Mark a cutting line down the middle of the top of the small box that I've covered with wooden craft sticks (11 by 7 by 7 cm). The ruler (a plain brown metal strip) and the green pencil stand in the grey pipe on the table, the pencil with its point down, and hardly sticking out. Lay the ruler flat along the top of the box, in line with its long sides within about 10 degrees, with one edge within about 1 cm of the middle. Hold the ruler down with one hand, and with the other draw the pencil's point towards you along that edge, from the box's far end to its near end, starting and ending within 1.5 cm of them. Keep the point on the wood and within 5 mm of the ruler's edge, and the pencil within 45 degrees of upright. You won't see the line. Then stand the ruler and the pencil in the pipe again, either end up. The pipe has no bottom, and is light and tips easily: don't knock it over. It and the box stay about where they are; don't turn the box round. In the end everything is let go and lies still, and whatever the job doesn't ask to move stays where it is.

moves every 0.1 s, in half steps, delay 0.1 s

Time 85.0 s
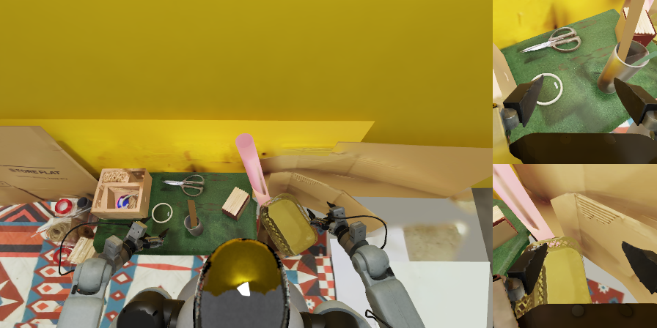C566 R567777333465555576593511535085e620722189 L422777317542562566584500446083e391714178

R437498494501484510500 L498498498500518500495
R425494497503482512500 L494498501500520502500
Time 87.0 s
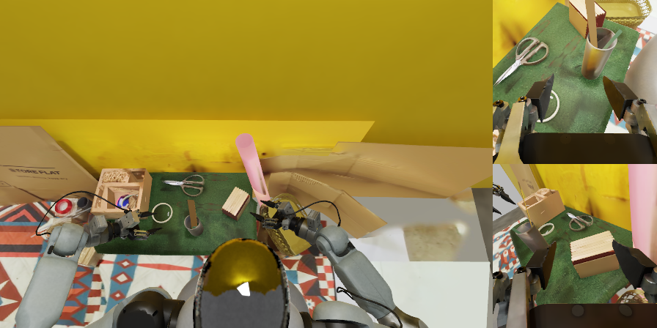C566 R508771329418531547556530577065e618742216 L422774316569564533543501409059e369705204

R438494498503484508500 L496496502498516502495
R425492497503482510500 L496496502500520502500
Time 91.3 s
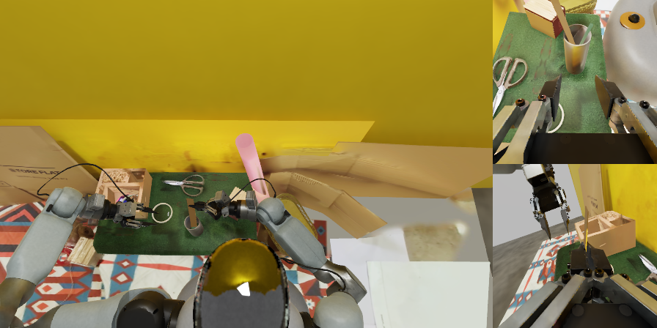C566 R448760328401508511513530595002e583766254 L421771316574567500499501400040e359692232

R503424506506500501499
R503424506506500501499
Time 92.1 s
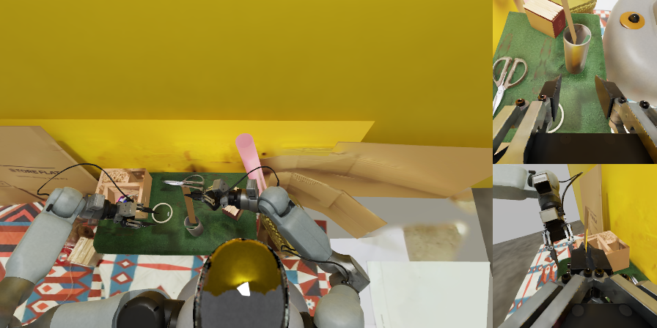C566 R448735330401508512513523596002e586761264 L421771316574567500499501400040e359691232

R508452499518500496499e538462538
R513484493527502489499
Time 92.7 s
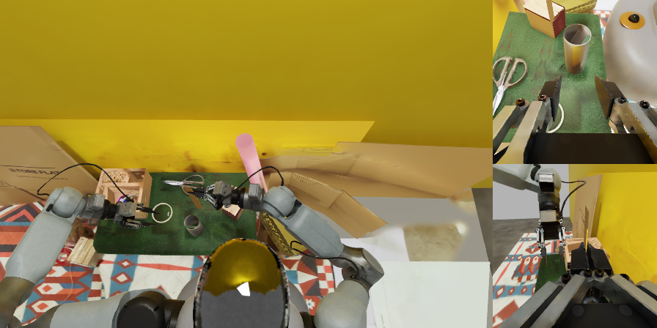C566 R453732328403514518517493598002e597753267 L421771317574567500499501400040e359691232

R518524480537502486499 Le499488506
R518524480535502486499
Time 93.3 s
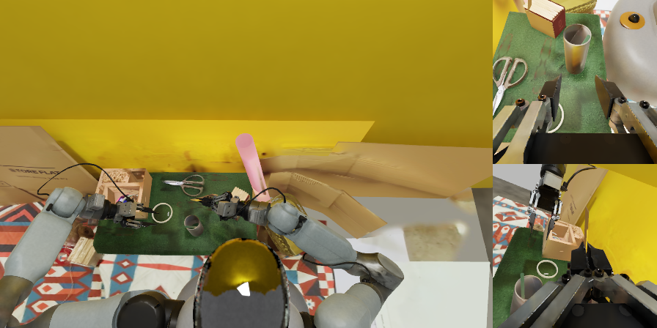C566 R459742325406519529517452586002e608747261 L421771317574567500499501400040e359690233

R518544478533502487499 L516500494504502498500
R518550478533502487499 L531502491508504495500
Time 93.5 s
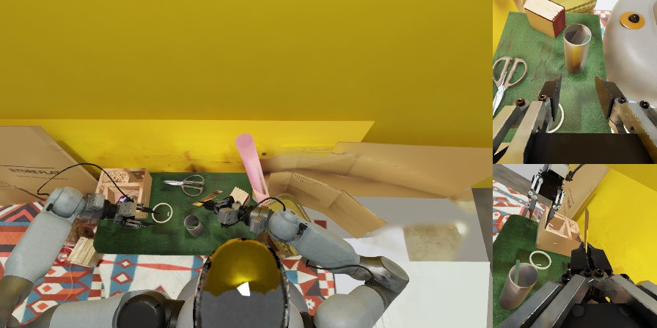C566 R461746323407520532515440579002e611745258 L422771317575567501499502400040e359690233

R518554480533502489499 L541506484510506495500
R518558478533502489499 L540508482510506495500
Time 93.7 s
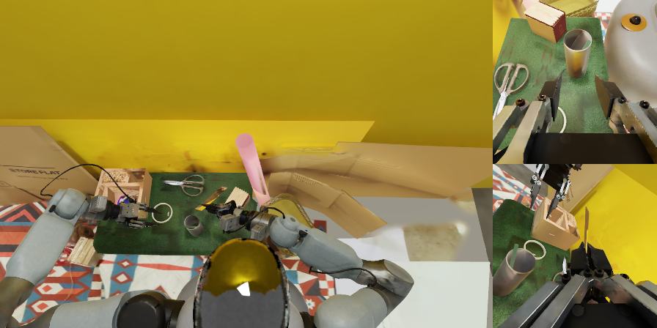C566 R462751321409519536513430570002e613744255 L425771316576565502497506400040e359690232

R518564480533502487499 L540506482508504495500
R518568480531504487499 L538506482508504495500
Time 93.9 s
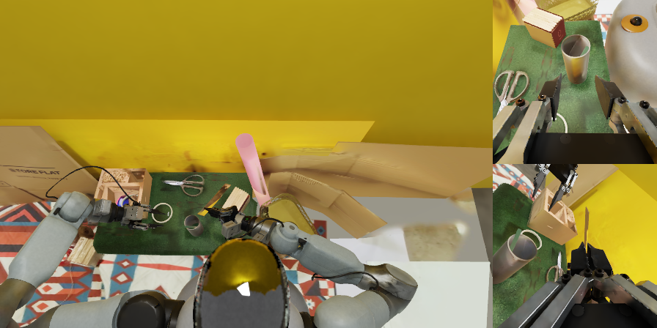C566 R464757320410518539510420560002e615744252 L429772315577564503496510401040e359690231

R520572482531504487499e506506459 L540504482510506495494
R520576482531502487499 L538506482510506495494
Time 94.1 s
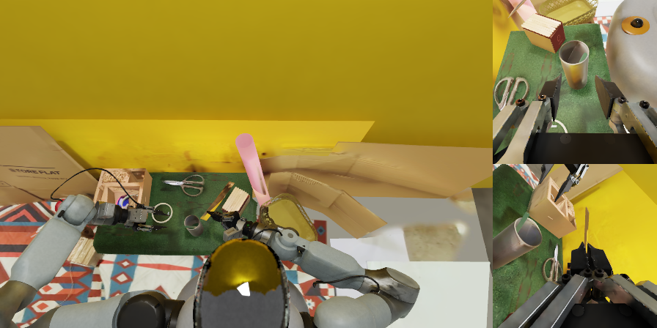C566 R466764319411517543506413549002e616744248 L433772314578562504494514401039e359690230

R513552489515502492499 L525504485506504497500
R513554491515504492499 L525504485504502498500
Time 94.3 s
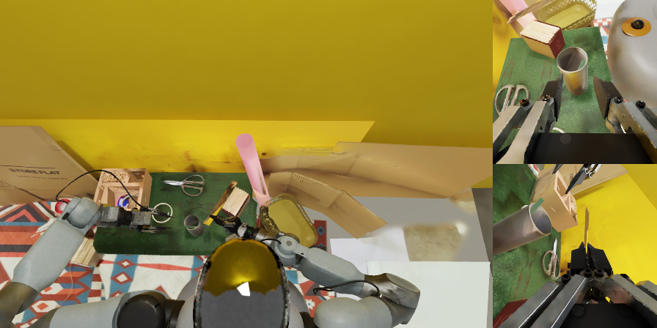C566 R468771317412518544504410543002e616744246 L436773312579561504493516402035e359690229

R515558490529504489499 L531504489508502495500
R513556487517502490499 L525504487506504495500
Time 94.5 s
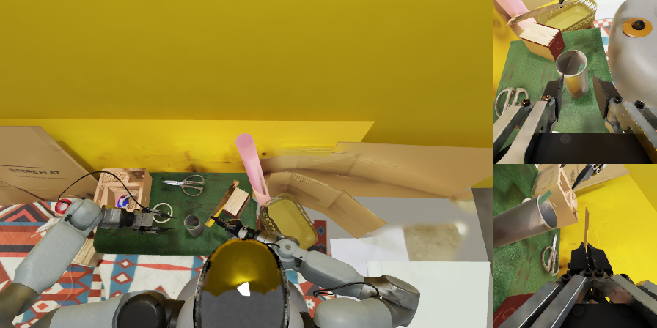C566 R469775317413515548501405532002e616745244 L439773312580560506493519402035e359690229

R513550491515502492499 L523504486504504498500
R514544495521504494499 L523504490506502497500
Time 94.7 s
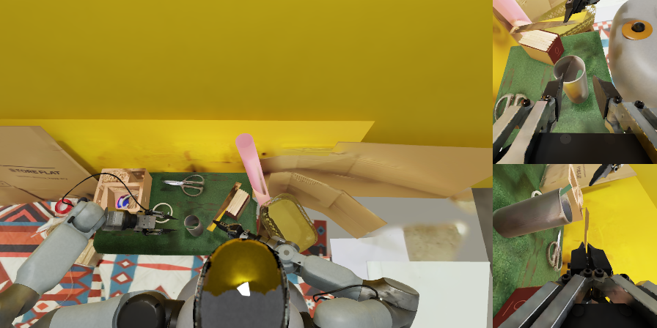C566 R470779316414514549499403526002e616745243 L440773311580559506492521403035e360690229

R513556489517504492499 L527502487506504497500
R507534491510502495499 L515502490
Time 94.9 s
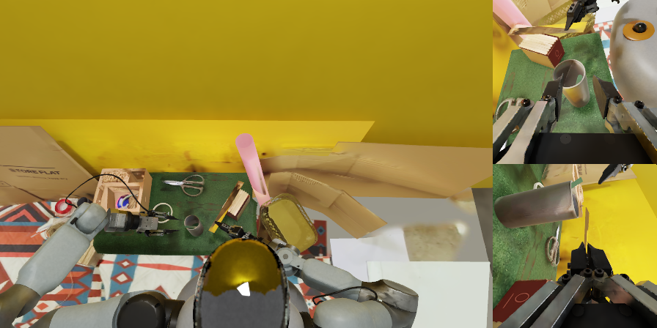C566 R471784315415513551496402519002e615746242 L443773310581559506491523403035e360690229

R506526495508500495499 L507500493
R506522497512500497499 L502502496
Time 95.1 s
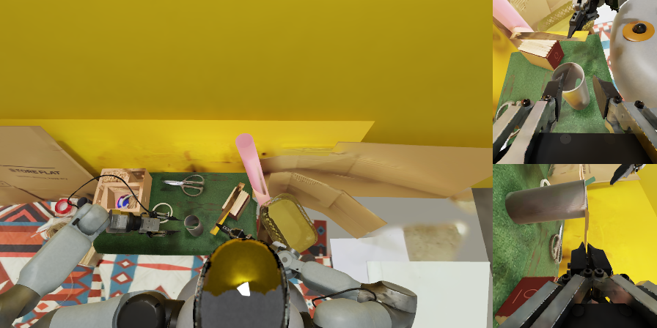C566 R472787315415513551495401516002e615746241 L444773310581558506490524403035e360690229

R508526495510502497499 L500502496
R506524495508502497499 L500502496
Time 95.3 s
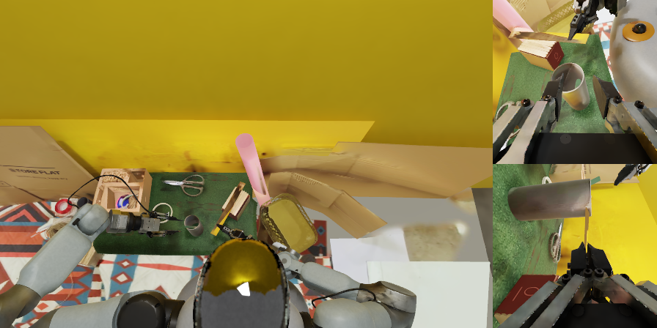C566 R473789315415512552494401512002e615747241 L444773310581558506490524403035e360690229

R504516496506502497499
R502514498506502497499
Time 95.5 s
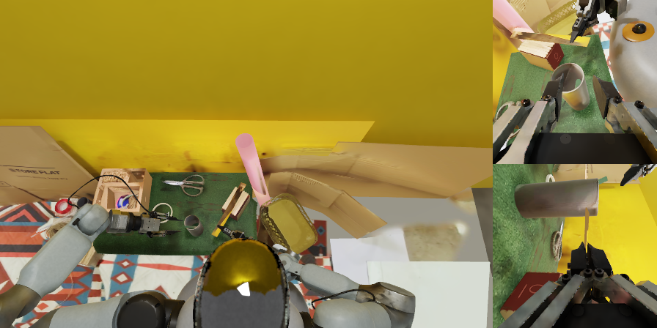C566 R473791314416511553492401509002e614747240 L444773310581558506490524403035e360690229

R502512496
R502512496504500498499
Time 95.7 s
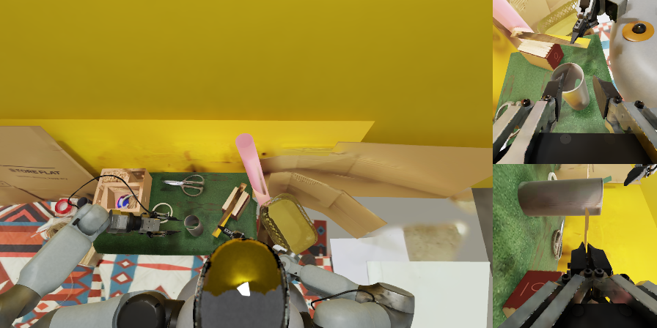C566 R473792314416511553492401508002e614747240 L444773310581558506490524403035e360690229

R504512498506500497499
R502508498e495506488
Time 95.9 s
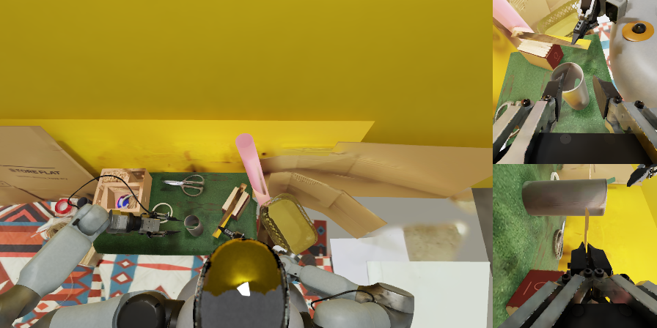C566 R474793314416511553491401506002e614748240 L444774310581558506490524403035e360690229

R502506500e495506488
R500500502
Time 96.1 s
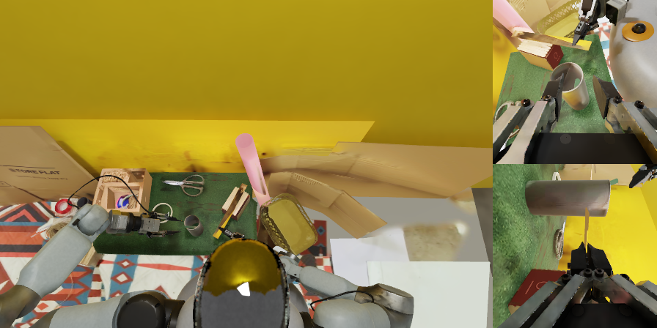C566 R474794313416511553491401506002e614748239 L444774310581558506490524403035e360690229

hold
hold
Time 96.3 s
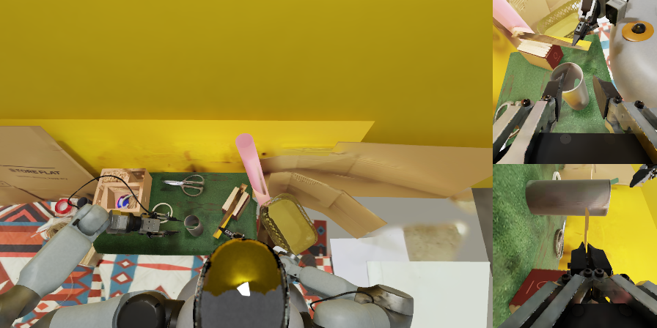C566 R474794314416511553491401505002e614748239 L444774310581558506490524403035e360690229

hold
R509512507 L498510502495488486493
R518526514 L496520502491478475493
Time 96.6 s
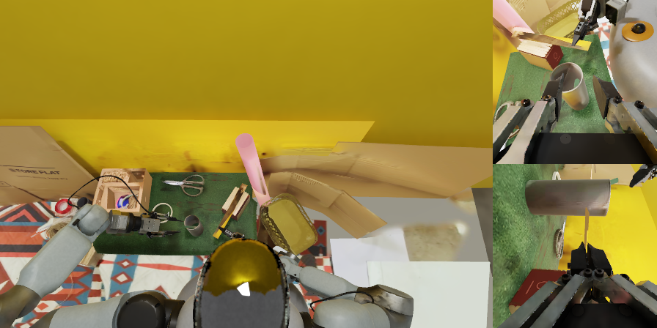C566 R474794314416510553491401505002e613748239 L445773310583555508494523403034e360690229

R518532514 L488534503487474475490
R511526511 L492530505489476475493
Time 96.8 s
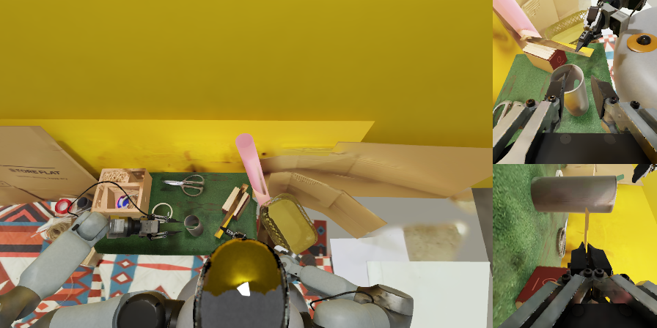C566 R476798315416511553491401506002e613749239 L444776310587547514505519402028e359689230

R503512506502500500522 L501526506492482481492
R502504504502500500522 L504528504493488489495
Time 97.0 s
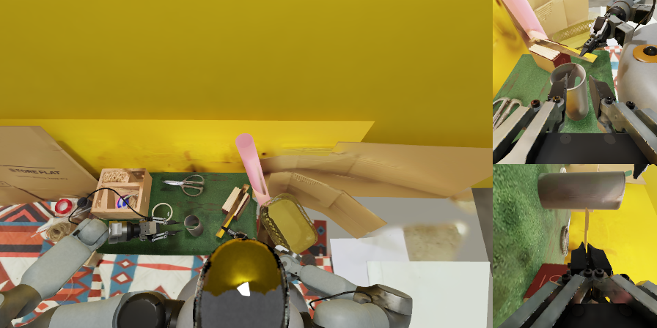C566 R476800315416511553491401505004e613749239 L444778310590540519514516402023e359689233

R522496482498502500519 L515518509497494494494
R544494459496502500507 L519516506
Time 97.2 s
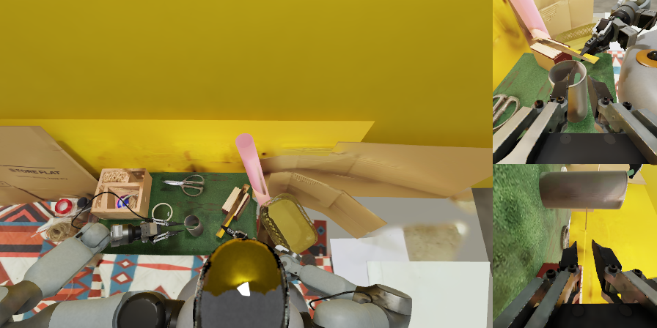C566 R478799315416511554491401505022e614748238 L445780311590538521517514402020e359688236

R537498464 L515508505e499506510
R521496490486504503500 L508502501500500500481e500506498
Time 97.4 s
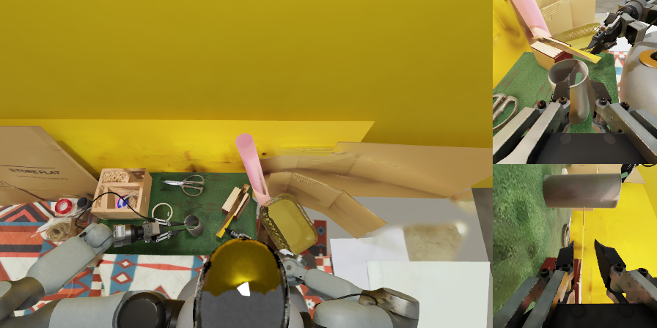C566 R482799311417512554490401507023e617745236 L447781311590538521516514402018e359688237

R515490509475510509500 L500498504500500500482
R516486518469512509500 L496478500498500504489
